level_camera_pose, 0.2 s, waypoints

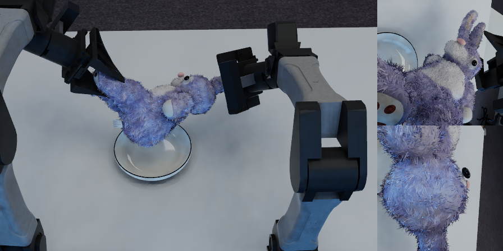R 90 741 800, -72 56 41, -22 -74 64, 74. L -151 665 701, 77 62 14, 62 -78 8, 44. Camera 913, 0 74 67, 100 0 0
R522685450428556541478426564074 L462666425577562514562422508044

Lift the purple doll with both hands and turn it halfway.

R518692453430558541478427565074 L462666425577563513562422509000
